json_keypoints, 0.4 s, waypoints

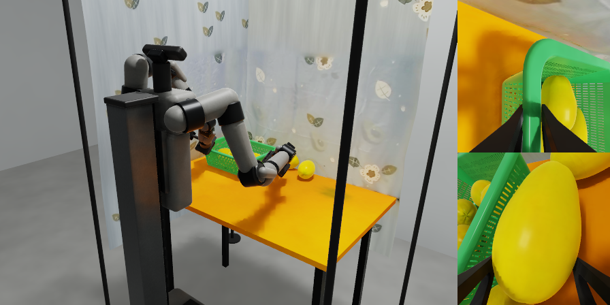R 554 -74 68, 53 68 -50, 34 -71 -61, 71. L 460 250 104, 63 48 -62, 71 -3 70, 16. Camera -812 -937 720, 72 60 -34, 64 -77 0
{"right": {"points": [489.7, -155.8, 128.1, 538.3, -41.4, 96.0, 569.3, -106.5, 40.2]}, "left": {"points": [385.2, 192.4, 178.1, 473.1, 248.9, 116.6, 447.7, 250.2, 91.7]}}

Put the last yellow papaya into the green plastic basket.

{"right": {"points": [502.8, -184.2, 213.4, 548.6, -71.9, 174.3, 580.4, -134.8, 125.2]}, "left": {"points": [385.0, 192.5, 177.9, 470.6, 249.2, 114.2, 449.8, 250.2, 93.8]}}
